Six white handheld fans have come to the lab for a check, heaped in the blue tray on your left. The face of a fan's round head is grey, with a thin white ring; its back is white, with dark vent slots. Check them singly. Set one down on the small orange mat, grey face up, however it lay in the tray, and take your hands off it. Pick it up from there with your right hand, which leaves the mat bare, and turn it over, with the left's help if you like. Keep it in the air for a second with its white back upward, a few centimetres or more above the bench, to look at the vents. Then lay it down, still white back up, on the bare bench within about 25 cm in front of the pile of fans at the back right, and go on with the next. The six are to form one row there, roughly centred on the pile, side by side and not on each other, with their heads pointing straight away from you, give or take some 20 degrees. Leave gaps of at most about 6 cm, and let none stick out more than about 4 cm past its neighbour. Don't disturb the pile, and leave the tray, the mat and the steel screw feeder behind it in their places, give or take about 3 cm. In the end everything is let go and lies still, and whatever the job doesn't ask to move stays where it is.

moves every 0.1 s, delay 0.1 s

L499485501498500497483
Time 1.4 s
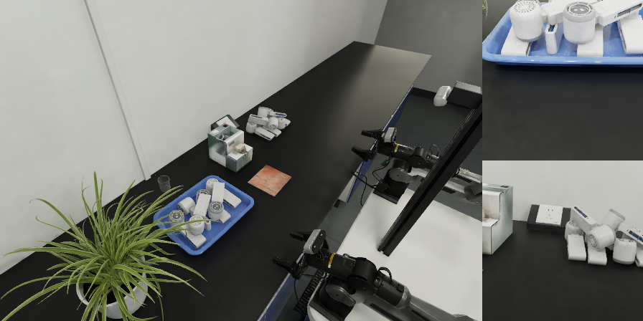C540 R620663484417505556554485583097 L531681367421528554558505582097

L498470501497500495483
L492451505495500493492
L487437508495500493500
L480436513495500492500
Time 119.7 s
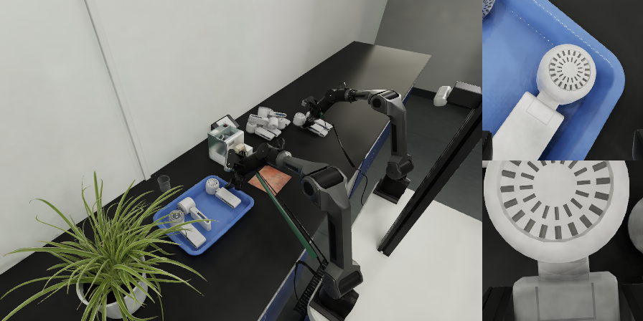C540 R586693556463588528561501579044 L486681443436572527509472596072

hold
L493504504497499501508
L487509509494499501508
L480516512491498501500
L478524512488498500500
L479527509487498499500
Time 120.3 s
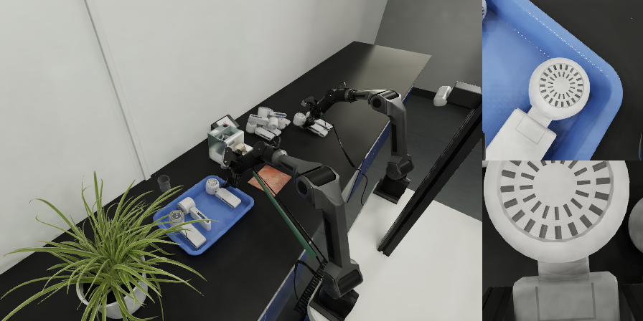C540 R586693556463588528561501579044 L480684447434572522508478597080

L481528507488498499500
R500509500 L483524505491499499500
R500517500 L484520504493499499500
R500527500500501500490 L485516502496499499500
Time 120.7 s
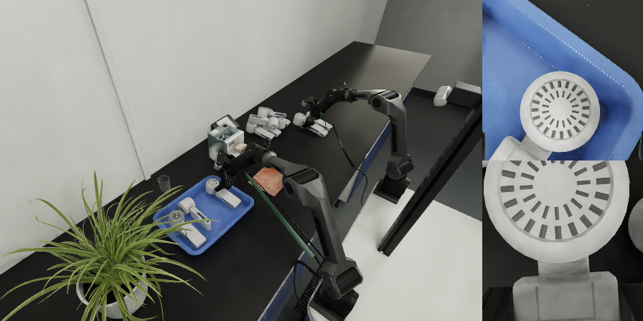C540 R587693556462588529561500579044 L473695450434574513507489599080

R500536499 L486513501
R501538498 L488510501
R501535498 L489508502500500500500
R501528499 L491505502
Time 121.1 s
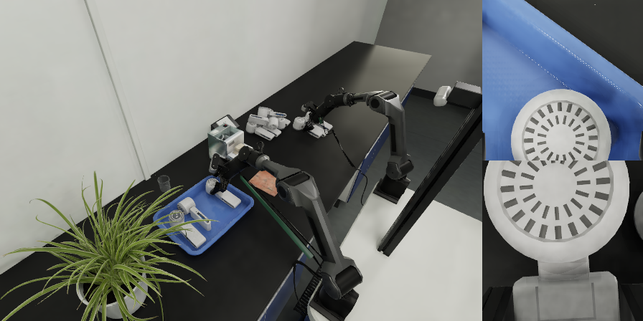C540 R587702556463588529562500579044 L469700450435575511506490599080

R500523500 L492504502
R500518499499501500514 L495500503501500500460
R501514499499501500513 L498497503502501500460
R501511498499501500511 L500495503502501500460
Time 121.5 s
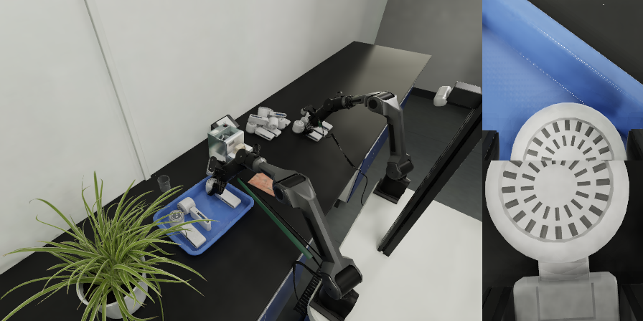C540 R586704557462587530562500578056 L467702450435575511506491599055

R502512497 L501495502501501500460
R502512496 L501495502501501501460
R503513496 L501494502501501500460
R505496493 L502480500
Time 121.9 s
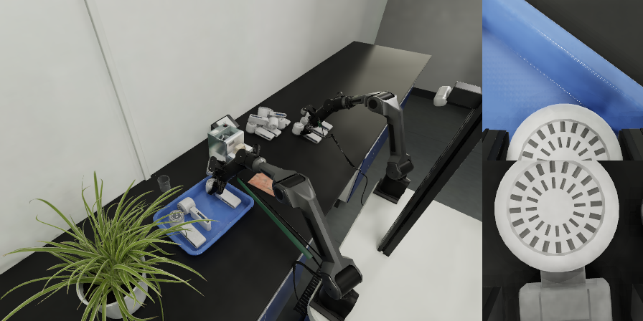C540 R587705556462587530563501578056 L467702450435575511506490599055

R508478491498499499500 L503466498499500500490
R508458485 L503458498
R508444481 L502452497
R507455484 L502464498
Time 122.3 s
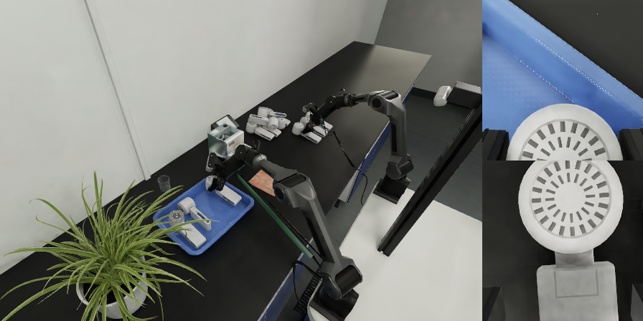C540 R588695553462588528562502579056 L467694450436576511506491599055

R504471489 L502478499
R502484493 L502488499
R501489494 L501491500
R501489495 L501491500
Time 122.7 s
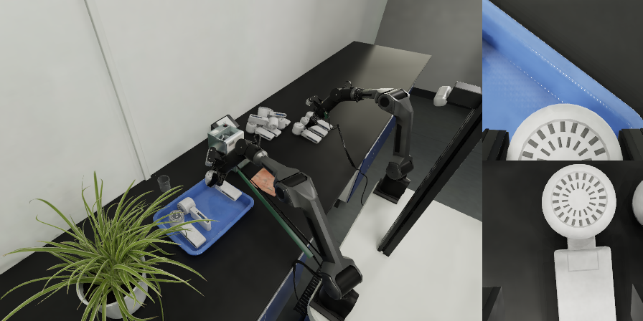C540 R589687550462588528562502578056 L467690450436576510506491599055

R501488496 L501491500
R501488496 L501493500
R501490497 L501493501
R500493499 L500495501
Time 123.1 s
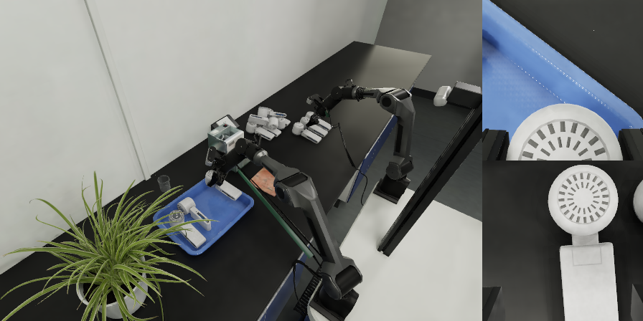C540 R590685549462588528562502578056 L467689450435576510505491599055

R500495500 L500497501
R500496500
R500497500
R500497500
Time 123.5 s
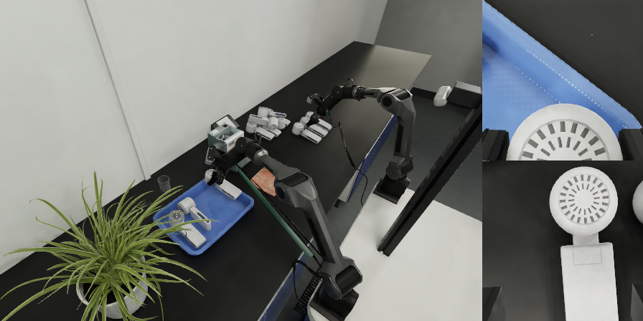C540 R590684549462588528562502578056 L467688450435575510505491599055

R500497500
hold
hold
hold
